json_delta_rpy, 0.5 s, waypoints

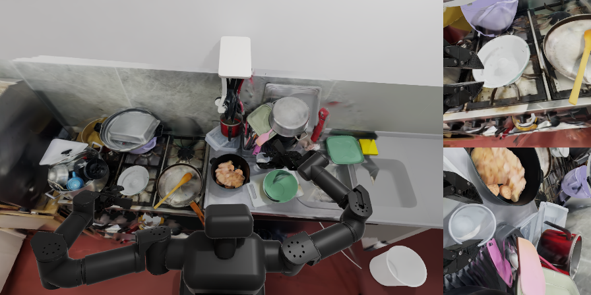R 551 -190 120, 39 60 -70, 84 -54 0, 64. L 337 548 90, 52 1 -85, -84 19 -51, 24. Camera -154 10 1321, 54 2 -84, 4 -100 1

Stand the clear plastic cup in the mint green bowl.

{"right": {"position": {"x": -27.9, "y": -22.3, "z": 65.9}, "rotation": {"roll": 0.1, "pitch": -0.3, "yaw": 0.0}, "grip": 0.56}, "left": {"position": {"x": -0.1, "y": 0.0, "z": -0.3}, "grip": 0.23}}
